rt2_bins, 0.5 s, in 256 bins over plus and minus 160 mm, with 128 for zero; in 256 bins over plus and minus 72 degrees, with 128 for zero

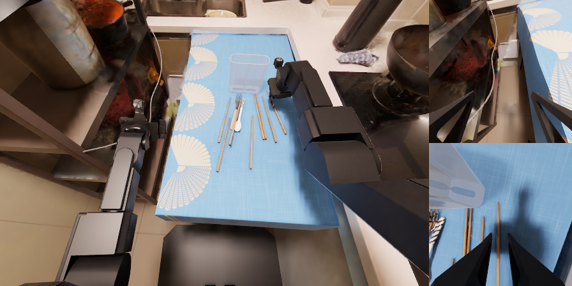R 730 -219 32, 32 5 -94, 15 -99 1, 28. L 609 273 26, 85 9 -52, 1 -99 -14, 99. Base. Camera 218 26 540, 50 0 -86, 0 -100 0

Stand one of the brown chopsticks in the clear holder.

0 127 127 121 128 128 128 181 128 128 128 128 128 128 2 128 128 128
